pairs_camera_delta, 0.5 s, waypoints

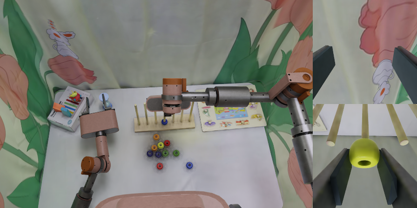R 36 -21 1053, -3 -12 99, -100 7 -2, 27. L -254 -20 1145, -22 -86 46, -98 20 -8, 59. Camera 1171, -2 -47 -88

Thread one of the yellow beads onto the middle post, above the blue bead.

R: position x=-1 y=+2 z=+11 rotation rx=-0.1 ry=-0.1 rz=+0.0 grip=-27 | L: position x=+2 y=+1 z=+2 rotation rx=-0.1 ry=+0.4 rz=-0.2 grip=+1
